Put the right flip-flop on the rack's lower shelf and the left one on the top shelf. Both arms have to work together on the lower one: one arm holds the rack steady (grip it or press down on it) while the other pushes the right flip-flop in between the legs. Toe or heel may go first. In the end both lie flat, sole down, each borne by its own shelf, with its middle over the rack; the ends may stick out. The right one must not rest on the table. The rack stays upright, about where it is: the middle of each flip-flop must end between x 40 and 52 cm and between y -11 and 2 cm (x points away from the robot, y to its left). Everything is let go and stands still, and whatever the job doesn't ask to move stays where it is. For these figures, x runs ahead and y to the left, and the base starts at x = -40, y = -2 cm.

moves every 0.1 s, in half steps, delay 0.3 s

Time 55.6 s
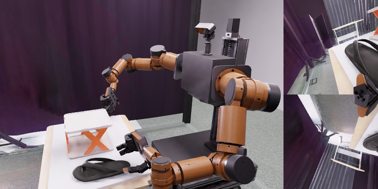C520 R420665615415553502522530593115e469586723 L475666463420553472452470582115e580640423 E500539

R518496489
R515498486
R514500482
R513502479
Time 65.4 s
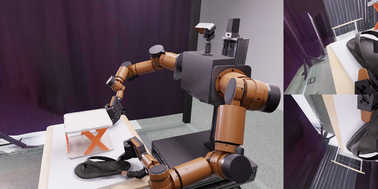C520 R430675593416553510529530591038e468600708 L473674462420553474453469582038e578639425 E500539

R504492501 L499480502501500504500
R504490501499500504500 L499474504
R504490501 L499474504501500504500
R504494501e499494504 L497476503500500506500
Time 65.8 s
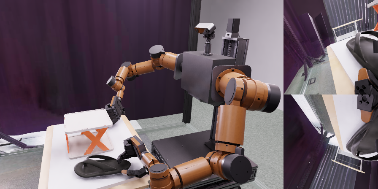C520 R431674593415552510529530591038e469601709 L473671463418552474453468582038e579640425 E500539

R503492503499500502500 L496478505499498504500
R503494503 L496476507
R504494501499500502500 L495476509499498504500
R504492501 L495476509499496504500
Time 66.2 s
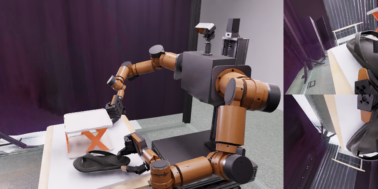C520 R431671593414550509528531591038e469600710 L472666464417549473454467582038e579640425 E500539

R506494502499500502500 L497476510501496503500
R504494501 L496480507
R504496501 L495482509499498502500
R504496501 L493478510499496502500
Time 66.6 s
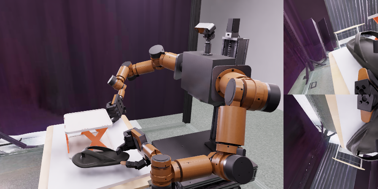C520 R432670594413549509527532591038e469601711 L471660466417547471452466581038e580641425 E500539

R504496501501500503500 L493476510499496502500
R504496501 L492476512499496502500
R506496502 L492476512499496502500
R506496502 L492476512499496502500
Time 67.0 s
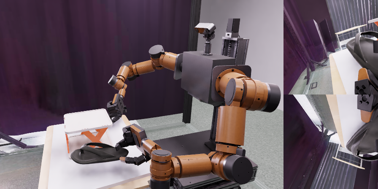C520 R433669594413548509527532591038e470601712 L470656468417546469450466580038e579641427 E500539

R504496501499500502500 L493480510499496502500
R504496501 L494480511499496502500
R506498502 L494476513500496500500
R506496502 L492476512500496500500
